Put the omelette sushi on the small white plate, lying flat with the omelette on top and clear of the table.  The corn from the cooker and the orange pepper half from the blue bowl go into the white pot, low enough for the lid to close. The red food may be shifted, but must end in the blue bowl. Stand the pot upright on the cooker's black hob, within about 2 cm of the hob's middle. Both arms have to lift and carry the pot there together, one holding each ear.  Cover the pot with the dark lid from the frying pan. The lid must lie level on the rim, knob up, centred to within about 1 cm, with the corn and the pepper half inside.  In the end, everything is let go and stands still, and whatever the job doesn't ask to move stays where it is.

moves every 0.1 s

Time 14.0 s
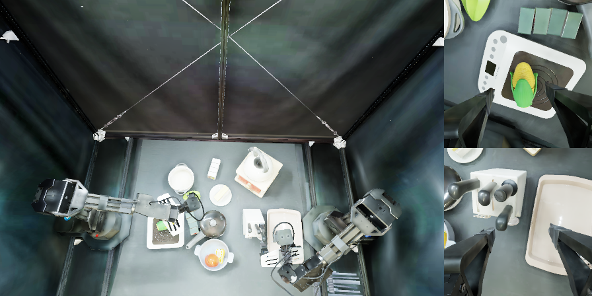C565 R555772279483575563598507518063 L460780301496599513542514411059

L485501490500504502500
L485504491500504502500
L486505490500504502500
L491504492500503502500
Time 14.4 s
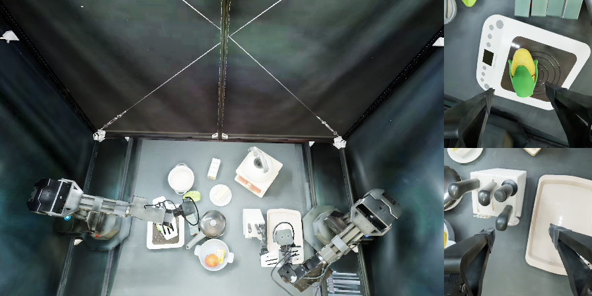C565 R555772279483575563598507518063 L455781298494599513539515409059

L495506495
L498507497
L499509497
L499510498
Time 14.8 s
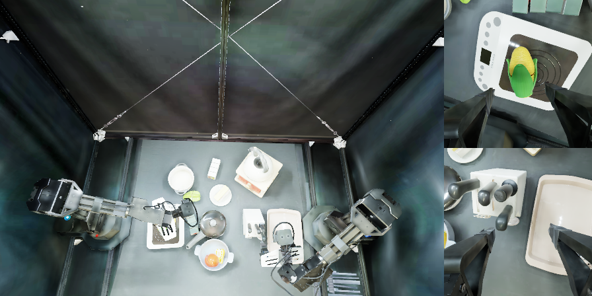C565 R555772279483575563598507518063 L454783298495599513539514409059

L499511498
L499511498
L499509498
L499506498
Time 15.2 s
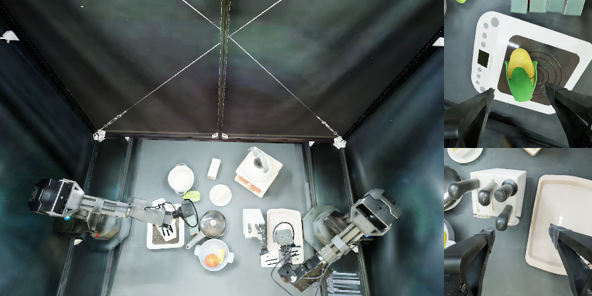C565 R555772279483575563598507518063 L454785298495599513539514409059

L499503498
L499503498
L499503498
L500502499
hold
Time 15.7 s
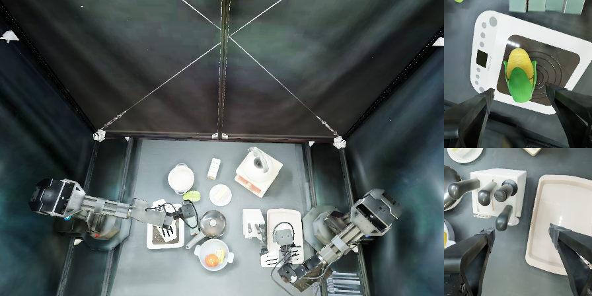C565 R555772279483575563598507518063 L454786297494599513538515409059

hold
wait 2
L498504501500497500500
L496509502500495500500
L496515503500494500500
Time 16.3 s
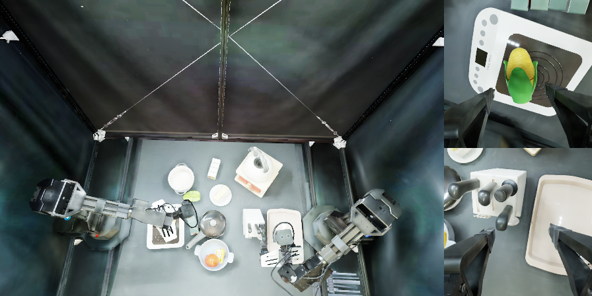C565 R555772279483575563598507518063 L453788297493599513541515410059

L496520503500495500500
L497521503
L498521503
L499515503
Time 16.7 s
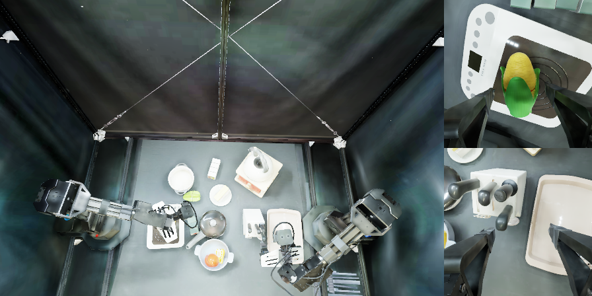C565 R555772279483575563598507518063 L453795297493599513543515411059

L500509502
L500504503
L499502503
L499501503500499500460
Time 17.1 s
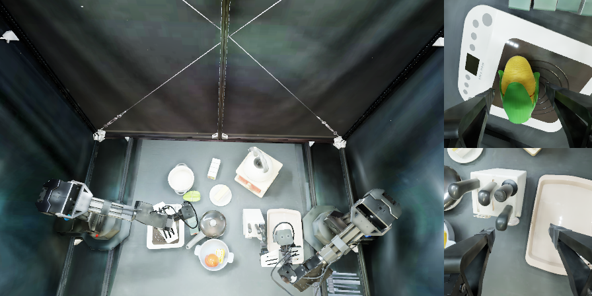C565 R555772279483575563598507518063 L453796297493599513543515411053

L499501503500499501460
L499501503500499501460
L499501503500499500460
L499501502500499500460
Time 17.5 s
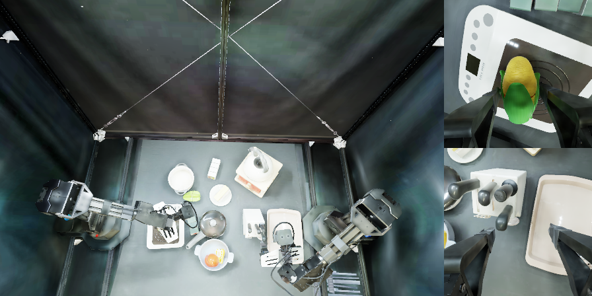C565 R555772279483575563598507518063 L453796297493599513543515411044

L500500502500499500460
L501487503
L501473503
L507470516
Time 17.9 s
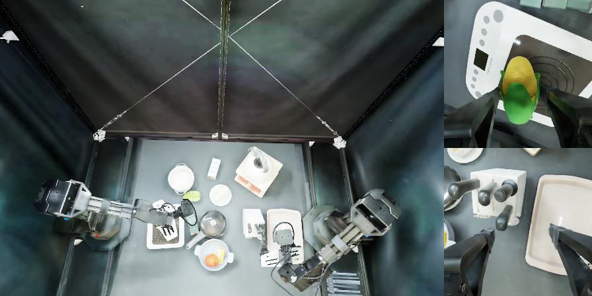C565 R555772279483575563598507518063 L452792299490599514544517412044

L512474526500502498490
L514479535
L511484524500501497490
L512487525500502497490
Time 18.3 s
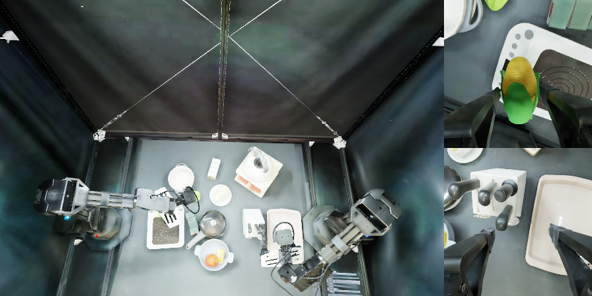C565 R555772279483575563598507518063 L454788310490599513543516411044

L513488529500503497490
L515488538500502497490
L512491529
L512491528
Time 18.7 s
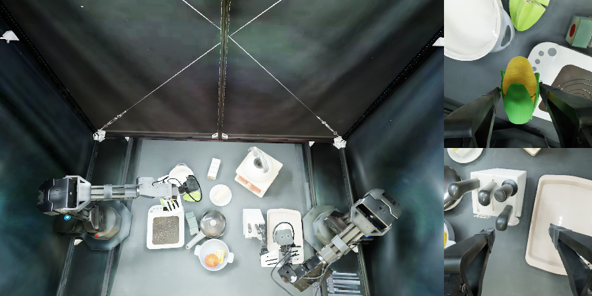C565 R555772279483575563598507518063 L456786321491599513542515411044

L514490531
L515489538501502498490
L512490530
L512491529
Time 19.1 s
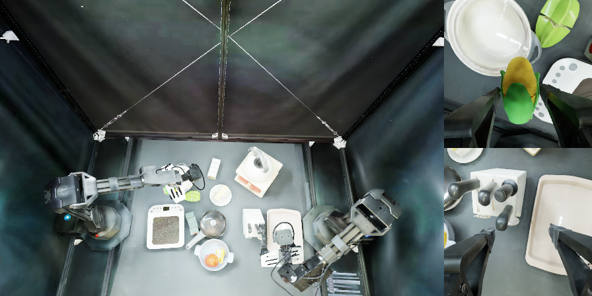C565 R555772279483575563598507518063 L459784333491599513541515410044

L514491532500503498490
L514490535500502498490
L512491525
L512495520501501497490
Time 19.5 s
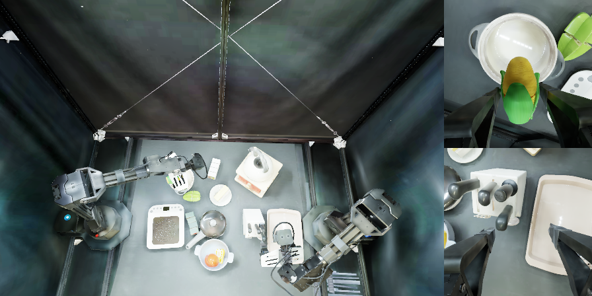C565 R555772279483575563598507518063 L461784343491599512540515410044

L512497517501502497490
L512498517501502497490
L509496513501501498490
L509499507501502498490
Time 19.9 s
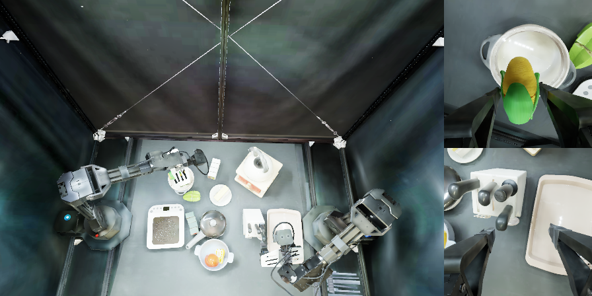C565 R555772279483575563598507518063 L462785348491599512540515410044

L508501503501502497490
L508502501501502497490
L506503500
L505504499
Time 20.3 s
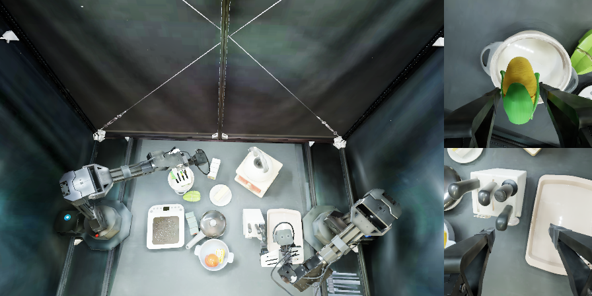C565 R555772279483575563598507518063 L464787349492599513539515409044

L504504499
L503503499
L503500499
L503498499
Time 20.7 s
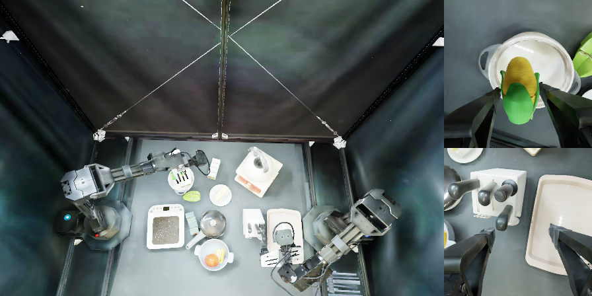C565 R555772279483575563598507518063 L463789349492599513539515409044

L503497499
L503497499
L504496499
L504496499
L503497499
L503497499
L503497499
L503497499
L503497499
L502497499
L502497499
L502497500
L501498500
hold
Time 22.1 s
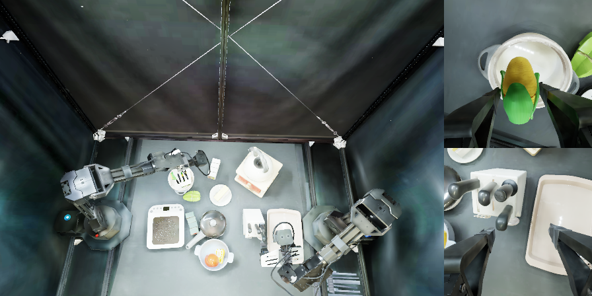C565 R555772279483575563598507518063 L464789349493599513539515409044

hold
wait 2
L499509497
L498518494
L497527493
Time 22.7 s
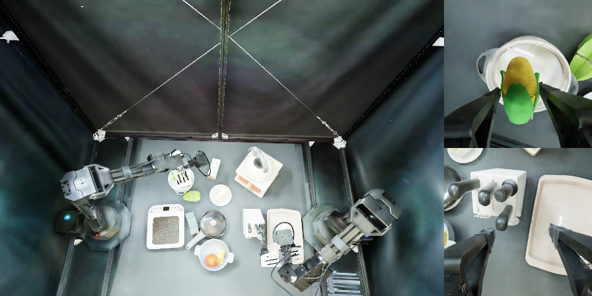C565 R555772279483575563598507518063 L465791349495599514539515409044

L496533495
L496535497
L494535497499499503490
L494527498499499503490
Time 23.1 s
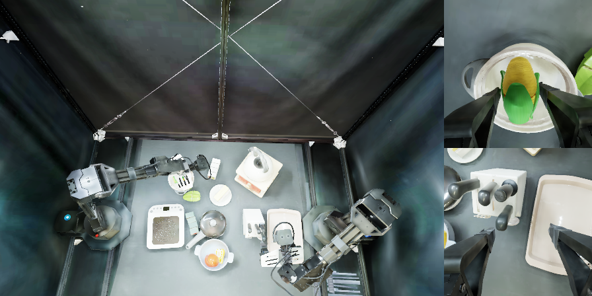C565 R555772279483575563598507518063 L465799348496599514539515409044

L494519499499499503490
L494513498499500503490
L493510498499499503490
L493509498499499503514
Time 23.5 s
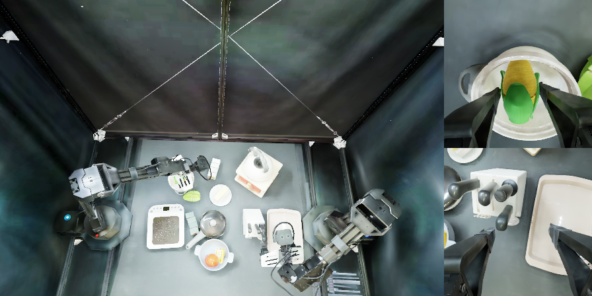C565 R555772279483575563598507518063 L465801349496599515539515409045

L493509497499499503507
L493509497499499503500
L495508497
L497504499
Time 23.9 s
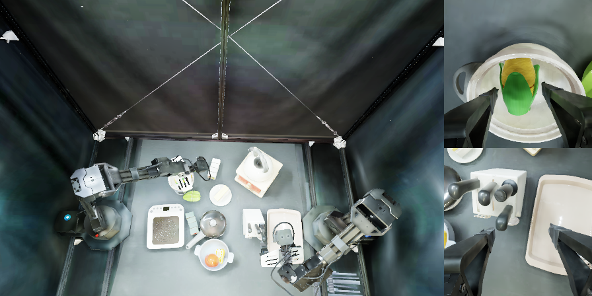C565 R555772279483575563598507518063 L464803348494599514539515409051

L499502499
hold
L501487501
L502474502
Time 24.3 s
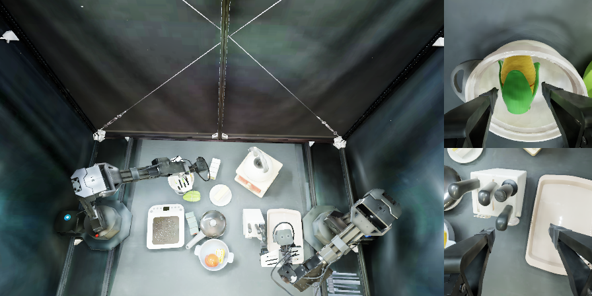C565 R555772279483575563598507518063 L463802348491599513539515409051

L508456496500498498500
L514442490500496496500
L520455478500492495487
L523474470500489494487
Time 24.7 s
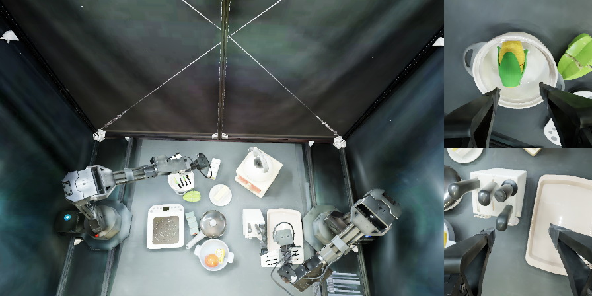C565 R555772279483575563598507518063 L466789343492599512546514413042

L525486465500488494493
L519489476500492495500
L520490476500492495500
L522490474499489495500
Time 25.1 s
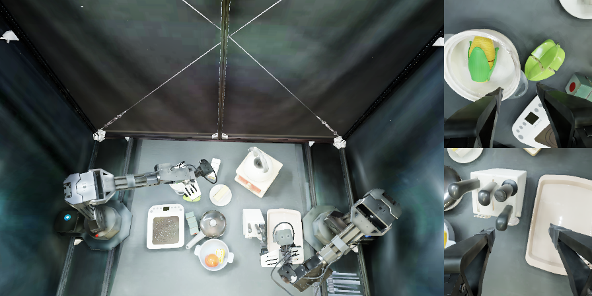C565 R555772279483575563598507518063 L472788333494599510558512420039

L525490467499488495500
L519493475499493496500
L519495475499492497500
L521495472499489496500
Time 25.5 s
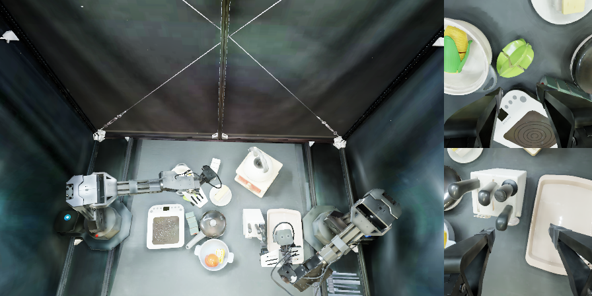C565 R555772279483576563598507518063 L478787323496600508569509428039

L524495466498488496500
L519494474499493497500
L518494475499492497500
L521494472498489496500
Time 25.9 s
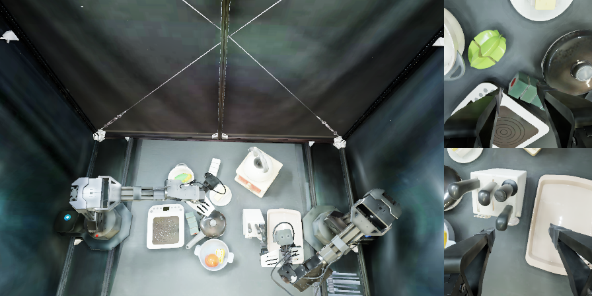C565 R555772279483576563598507518063 L484786313498600507578506438039

L524494465498488496500
L518494474499492497500
L518494474498492497500
L521494472498490497500
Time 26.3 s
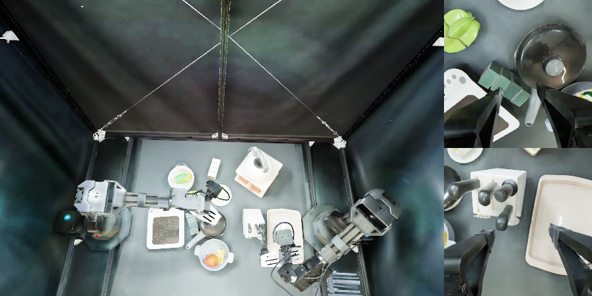C565 R555772279483576563598507518063 L490786302499600505586503449039

L524494466498488497500
L519493474498492497500
L518493474498492497500
L521493471498489497500
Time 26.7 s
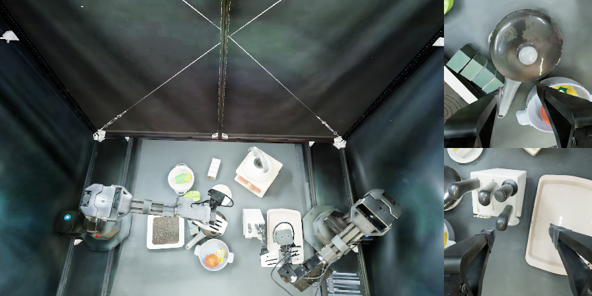C565 R555772279483576563598507518063 L496785293501600503592500461039

L524493465498488496500
L518493472498493497500
L517493473498493497500
L520494473498490497500
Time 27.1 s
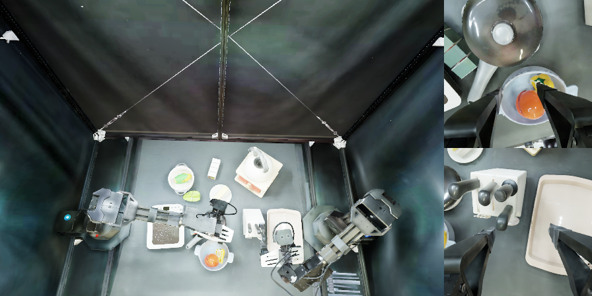C565 R555772279483576563598507518063 L502785282503600501596498473039

L521494470498489497500
L515493477498494497500
L512496481498495497500
L512499486498495498500
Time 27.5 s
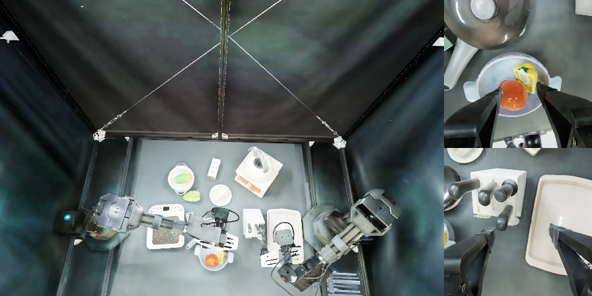C565 R555772279483576563598507518063 L506786274504600500598496483039

L512500485498495498500
L510499489499497498500
L507500493
L505500496
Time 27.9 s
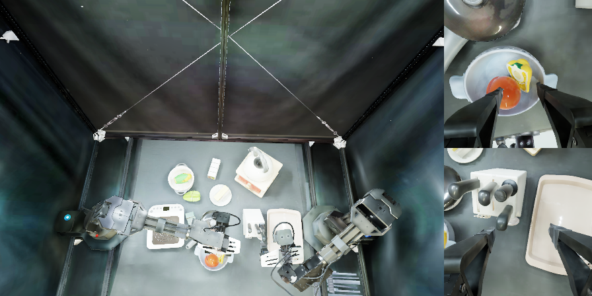C565 R555772279483576563598507518063 L508788271504600499599496487039

L504502499
L503502499
L501504499
L501505499
